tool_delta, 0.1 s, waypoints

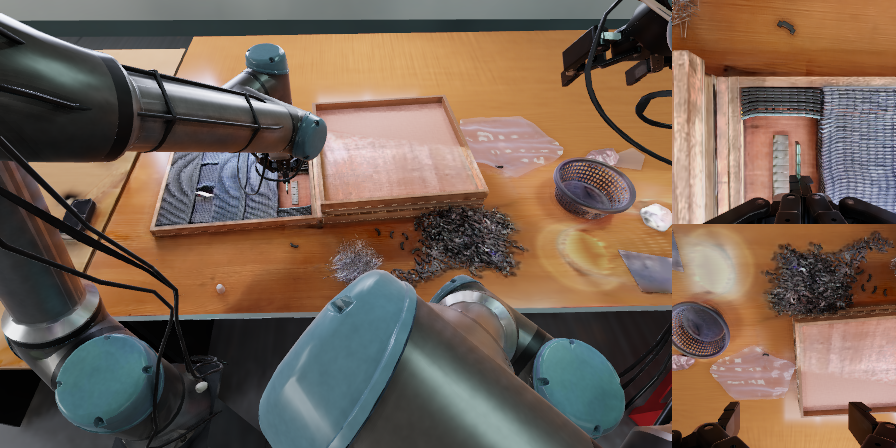R 376 304 487, 2 87 49, -100 2 1, 87. L -130 661 638, 0 100 -1, -100 0 -9, 3. Camera 728, -1 80 60, 100 1 0

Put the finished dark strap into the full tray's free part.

L498501517500500500497
